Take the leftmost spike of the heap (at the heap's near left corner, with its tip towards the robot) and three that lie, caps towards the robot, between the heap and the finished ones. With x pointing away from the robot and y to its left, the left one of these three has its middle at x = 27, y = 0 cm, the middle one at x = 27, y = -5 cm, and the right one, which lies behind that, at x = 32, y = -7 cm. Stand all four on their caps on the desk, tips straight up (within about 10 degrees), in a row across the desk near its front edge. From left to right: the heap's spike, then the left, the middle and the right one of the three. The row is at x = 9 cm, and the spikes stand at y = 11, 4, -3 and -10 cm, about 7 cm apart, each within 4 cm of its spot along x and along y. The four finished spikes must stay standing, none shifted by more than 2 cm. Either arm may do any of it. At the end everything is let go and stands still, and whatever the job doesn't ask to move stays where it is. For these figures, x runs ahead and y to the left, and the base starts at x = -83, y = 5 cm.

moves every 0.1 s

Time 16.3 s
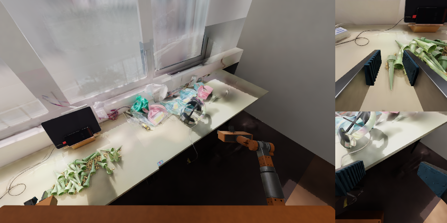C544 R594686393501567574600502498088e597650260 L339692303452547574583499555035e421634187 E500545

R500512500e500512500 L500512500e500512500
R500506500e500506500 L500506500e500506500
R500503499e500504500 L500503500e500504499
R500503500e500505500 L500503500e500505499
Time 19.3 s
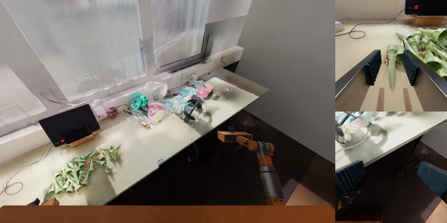C545 R597686389499567574600501500088e602649256 L344698293451544575583499556035e430636183 E500545

L497523501
L497520502501500501500
L498513502
L499507502
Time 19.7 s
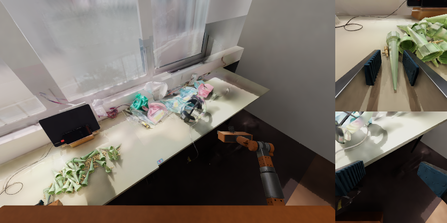C545 R597686389499567574600501500088e602649256 L343705294450543575583499556035e432639189 E500545

L500504501500500500471
L500501501500500500471
L499501500500500500481
L500500500500500500494
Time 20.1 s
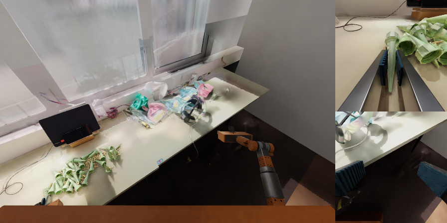C545 R597686389499567574600501500088e602649256 L343706294450542576583499555012e432639190 E500545

L500500500500500500495
L500501500500500500494
hold
hold
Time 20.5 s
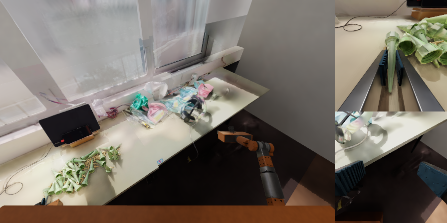C545 R597686389499567574600501500088e602649256 L343706294450542576583499556012e432639190 E500545

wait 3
L499497500
L498494499
L498486497497500498490
L499479496494500496490
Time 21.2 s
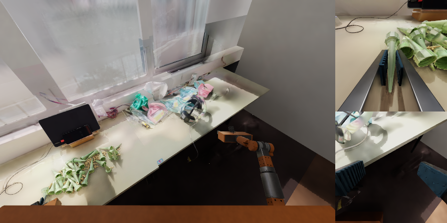C545 R597686389499567574600501500088e602649256 L342703294450545574583498556012e430638187 E500545

L503474495489500493490
L508474494484499490490
L516477496481498487490
L521483496478497485490
